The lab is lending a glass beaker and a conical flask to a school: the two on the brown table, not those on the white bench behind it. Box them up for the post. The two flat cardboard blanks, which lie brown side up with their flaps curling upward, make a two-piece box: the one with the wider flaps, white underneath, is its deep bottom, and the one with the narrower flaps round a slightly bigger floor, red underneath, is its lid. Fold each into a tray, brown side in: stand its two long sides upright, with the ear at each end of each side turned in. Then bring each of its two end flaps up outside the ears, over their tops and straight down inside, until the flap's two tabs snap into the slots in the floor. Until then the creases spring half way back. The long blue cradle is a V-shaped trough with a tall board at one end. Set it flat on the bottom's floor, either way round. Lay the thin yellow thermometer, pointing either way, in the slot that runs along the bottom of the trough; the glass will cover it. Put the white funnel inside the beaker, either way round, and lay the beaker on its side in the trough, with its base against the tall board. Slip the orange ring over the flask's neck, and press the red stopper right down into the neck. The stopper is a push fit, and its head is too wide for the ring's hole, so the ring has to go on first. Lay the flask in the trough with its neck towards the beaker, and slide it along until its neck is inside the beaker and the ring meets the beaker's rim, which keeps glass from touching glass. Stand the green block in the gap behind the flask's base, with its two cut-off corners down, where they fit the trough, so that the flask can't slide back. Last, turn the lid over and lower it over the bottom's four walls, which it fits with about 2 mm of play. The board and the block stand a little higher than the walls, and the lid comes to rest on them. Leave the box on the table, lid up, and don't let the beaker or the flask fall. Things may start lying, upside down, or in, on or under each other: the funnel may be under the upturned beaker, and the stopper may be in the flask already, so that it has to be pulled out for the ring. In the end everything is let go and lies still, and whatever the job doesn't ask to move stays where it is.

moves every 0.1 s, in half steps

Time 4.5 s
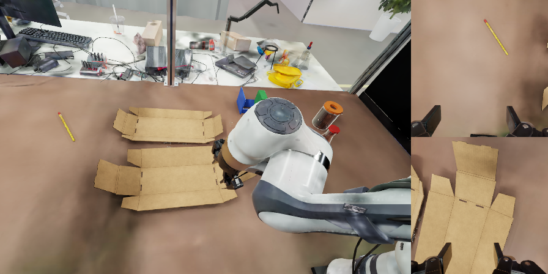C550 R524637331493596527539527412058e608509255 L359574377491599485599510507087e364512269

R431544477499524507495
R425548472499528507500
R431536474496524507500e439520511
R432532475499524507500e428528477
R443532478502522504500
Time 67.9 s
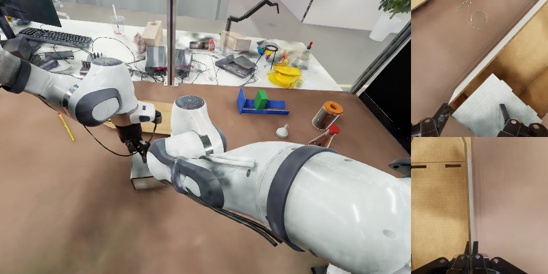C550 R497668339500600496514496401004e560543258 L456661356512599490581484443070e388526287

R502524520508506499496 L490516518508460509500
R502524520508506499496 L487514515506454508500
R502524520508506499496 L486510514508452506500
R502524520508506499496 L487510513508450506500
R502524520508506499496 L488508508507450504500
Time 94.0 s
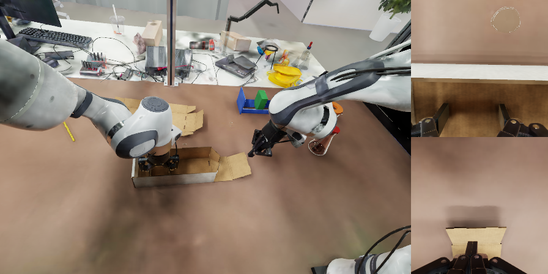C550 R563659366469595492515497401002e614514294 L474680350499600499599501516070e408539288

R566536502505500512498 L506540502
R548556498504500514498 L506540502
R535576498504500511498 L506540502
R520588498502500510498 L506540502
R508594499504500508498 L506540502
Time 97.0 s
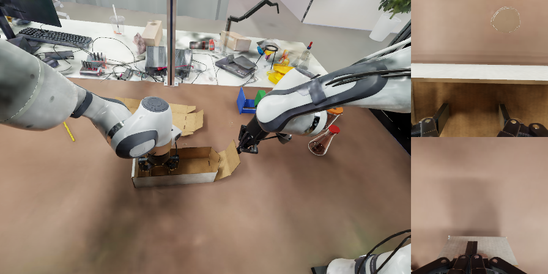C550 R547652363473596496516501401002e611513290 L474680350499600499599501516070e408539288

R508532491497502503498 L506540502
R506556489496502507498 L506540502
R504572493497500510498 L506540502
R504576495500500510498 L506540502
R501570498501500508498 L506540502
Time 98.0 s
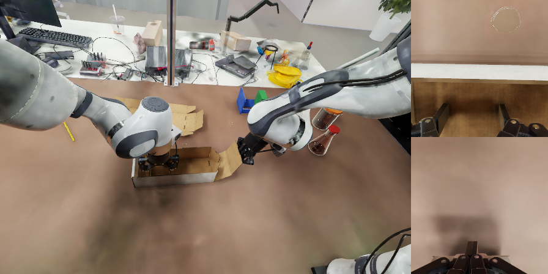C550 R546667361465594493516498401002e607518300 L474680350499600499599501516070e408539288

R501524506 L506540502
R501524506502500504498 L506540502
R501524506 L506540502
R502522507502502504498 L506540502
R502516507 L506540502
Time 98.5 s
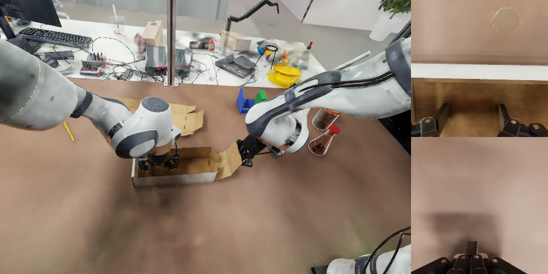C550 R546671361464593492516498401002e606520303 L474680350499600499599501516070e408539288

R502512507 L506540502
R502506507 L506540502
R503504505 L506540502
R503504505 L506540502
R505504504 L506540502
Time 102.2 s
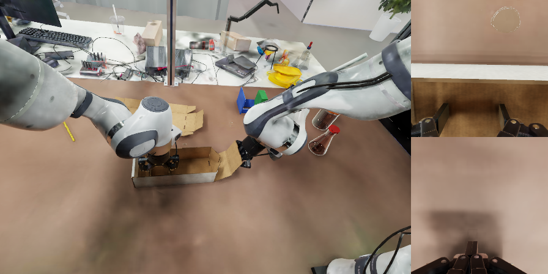C550 R544671360463593493515499401002e606521304 L474680350499600499599501516070e408539288

R446474499 L506540502
R448470501 L506540502
R449470502 L506540502
R446470502 L506540502
R456478503 L506540502
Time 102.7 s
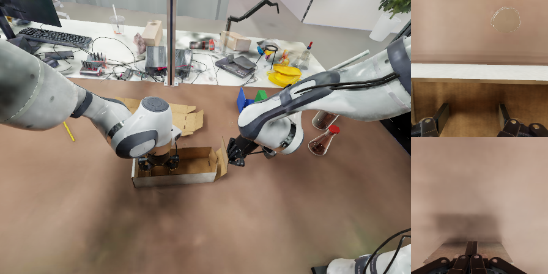C550 R536666359463593495515500401002e604519300 L474680350499600499599501516070e408539288

R468486504 L506540502
R481494507 L506540502
R488498508 L506540502
R491498508 L506540502
R489498507 L506540502
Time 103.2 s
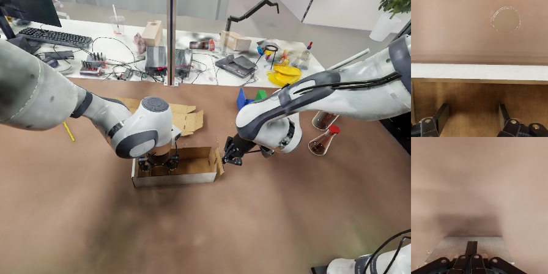C550 R534665359463593495515500401002e604519300 L474680350499600499599501516070e408539288

R491500505 L506540502
R492502504 L506540502
R496504502 L506540502
R499506502 L506540502
R499506502 L506540502
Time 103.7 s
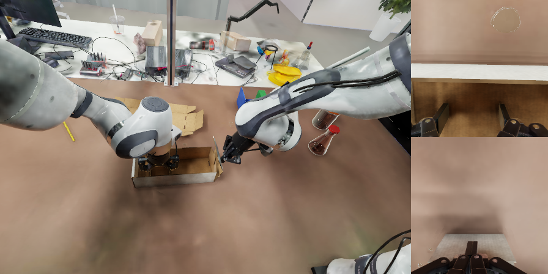C550 R533664360463593494515499401002e604519300 L474680350499600499599501516070e408539288

R500506500 L506540502
R500506500 L506540502
R500504500 L506540502
L506540502
L506540502
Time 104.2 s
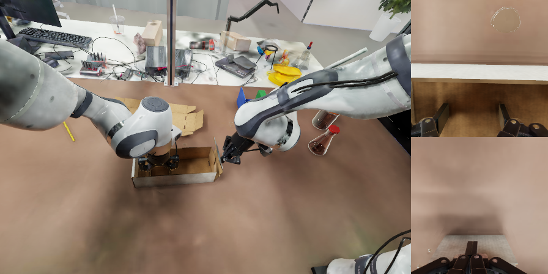C550 R533665360463593493515499401002e604520300 L474680350499600499599501516070e408539288

L506540502
L506540502
R498498499507484504498 L506540502
R498498499515470504498 L506540502
R498498499521458507498 L506540502
R496498499524454509498 L506540502
R497498500525452510498 L506540502
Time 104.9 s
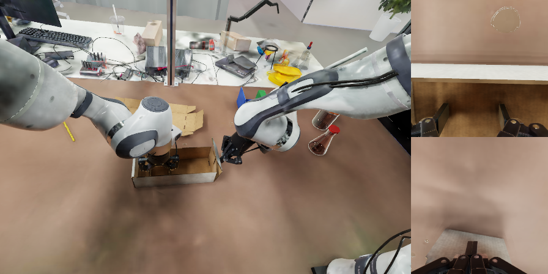C550 R532665360462592494534508406002e604520301 L474680350499600499599501516070e408539288

R500498500525452510498 L506540502
R501498498525452510498 L506540502
R501496498525452510498 L506540502
R501496496525452510498 L506540502
R501496496526452509498 L506540502
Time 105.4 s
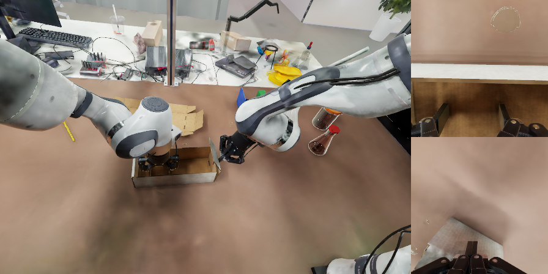C550 R531664360459591494560523424002e606520303 L474680350499600499599501516070e408539288

R503498497526452509498 L506540502
R504498495526452509498 L506540502
R504498495526452509498 L506540502
R505498494526452509498 L506540502
R505498494526452509498 L506540502
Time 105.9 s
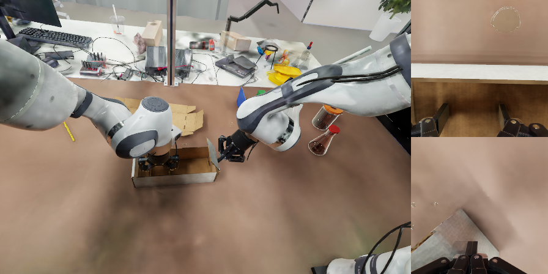C550 R530664360456589494579536450002e608520304 L474680350499600499599501516070e408539288

R505500494526452509498 L506540502
R507500495526452509498 L506540502
R507500495526452509498 L506540502
R507500495526452509498 L506540502
R505500494526452509498 L506540502
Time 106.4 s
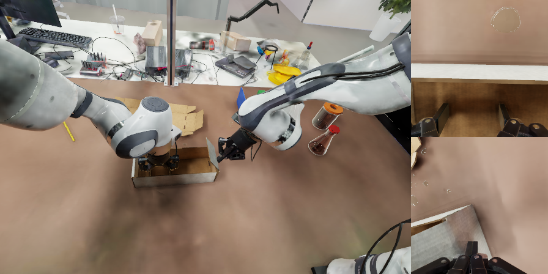C550 R530663360453588493587545482002e610521306 L474680350499600499599501516070e408539288

R505498494526450509498 L506540502
R504498493525450508498 L506540502
R505488494519462511520 L506540502
R505478494514472511520 L506540502
R496472492507482514528 L506540502
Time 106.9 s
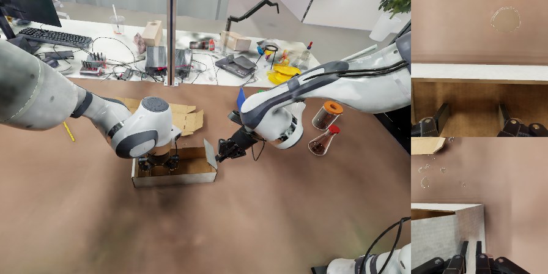C550 R530662360450586492586550509018e612521307 L474680350499600499599501516070e408539288

R489468491503490513518 L506540502
R476472488503494505511 L506540502
R460474485503496500500 L504540501
R453480482506498487507 L504540501
R447486482505498475505 L506540499
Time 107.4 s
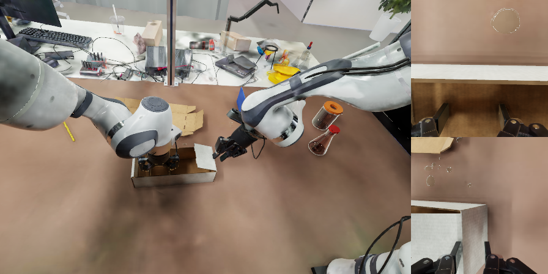C550 R528660360452587491586549512036e612521306 L474680350500600499599501516070e408539288

R448494481508498462512 L506540499
R463502482510500454507 L506540499
R482510488511502449510 L506540499
R495512496511504449500 L506540499
R506516502509504448500 L506540499
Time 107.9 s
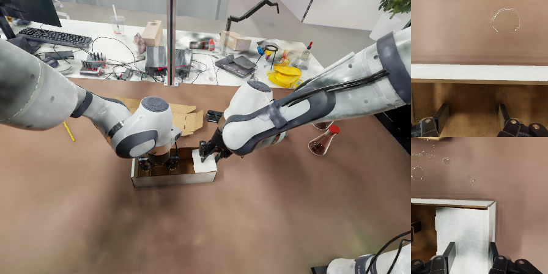C550 R520662357479598496596521516049e600522301 L474680350500600499599501516070e408539288

R508520506509504448500 L506540499
R506520508505502463500 L506540499
R509522508504502477476 L506540499
R514524509502502488476 L506540499
R519522511501502493479 L506540499
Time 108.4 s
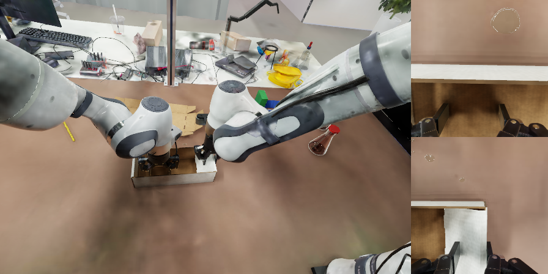C550 R522665358498600499599502516033e593524299 L474680350500600499599501516070e408539288

R518518507499502494488 L506540499
R512512505500500497493 L506540499
R509508502500500497495 L506540499
R512508502501500498491 L506540499
R513506500501500498495 L506540499
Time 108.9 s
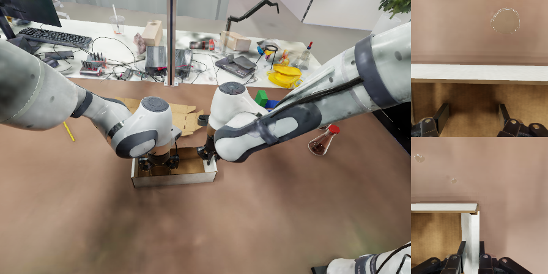C550 R524667359500600499599500515018e592525300 L474680350500600499599501516070e408539288

R510506500 L506540499
R508504499 L506540499
R508504499 L506540499
R508504499 L506540499
R508504499 L506540499
R508504499 L506540499
R508504499 L506540499
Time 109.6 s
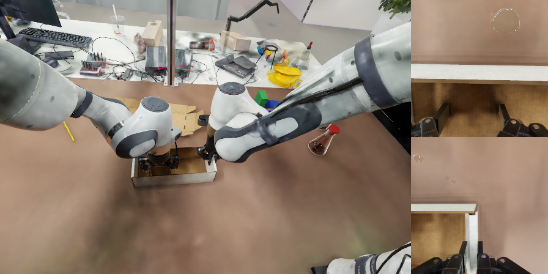C550 R524667359500600500599500515016e592525300 L474680350500600499599501516070e408539288

R508504499 L506540499
R508504499500500500484 L506540499
R508504499500500500484 L506540499
R507504498500500500485 L506540499
R504504498500500500489 L506540499
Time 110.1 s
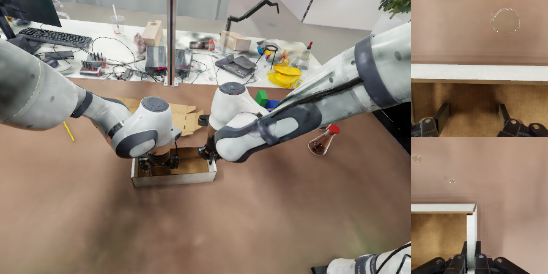C550 R525667359501600500599499515011e592525300 L474680350500600499599501516070e408539288

R504504498500500500489 L506540499
R504504498500500500489 L506540499
R504504498 L506540499
R504504498 L506540499
R504504498 L506540499
R504504498 L506540499
R504504498 L506540499
R504504498 L506540499
R504504498 L506540499
R504504498 L506540499
R504504498 L506540499
R504504498 L506540499
R504504498 L506540499
R504504498 L506540499
R505504497 L506540499
R505504497 L506540499
R507504498500500500514 L506540499
R507504498500500500506 L506540499
R507504498500500500506 L506540499
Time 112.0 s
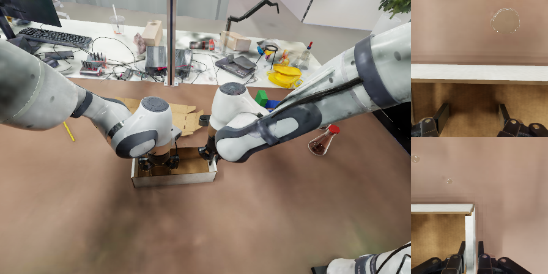C550 R525668359501600499599499515017e592525300 L474680351500600499599500516070e408539288

R503502497 L506540499
R500498497 L504540498
R500498497 L504540498
R500498497 L504540498
R500498497 L504540498
R500496497 L504540498
R500496497 L504540498
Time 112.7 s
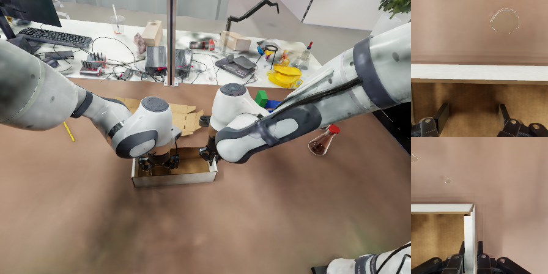C550 R526668359501600500599499515016e592525300 L475680351500600499599500516070e408539288

R500496497 L504540498
R500496497 L504540498
R500496497 L504540498
R500496497 L504540498
R500496497 L504540498
R500496497 L504540498
R500496497 L504540498
R500496497 L504540498
R500496497 L504540498
L504540498
L504540498
L504540498
